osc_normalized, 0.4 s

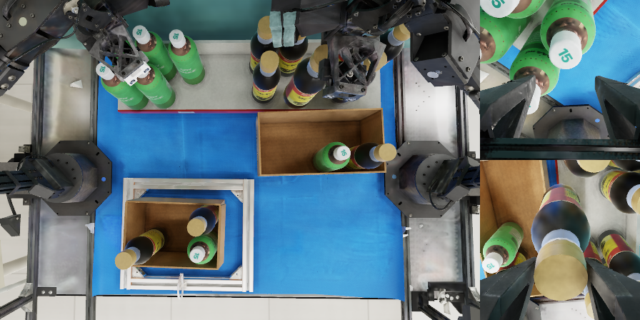R 186 -117 398, 2 19 -98, 100 -8 1, 35. L 227 229 302, 1 0 -100, -76 -65 0, 46. Camera 3 2 870, 6 2 -100, 0 -100 -2

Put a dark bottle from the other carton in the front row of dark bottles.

[0.191, -0.024, -0.179, 0.005, 0.001, -0.159, 1.00, 0.000, 0.000, 0.000, 0.000, 0.000, 0.000, -0.54]
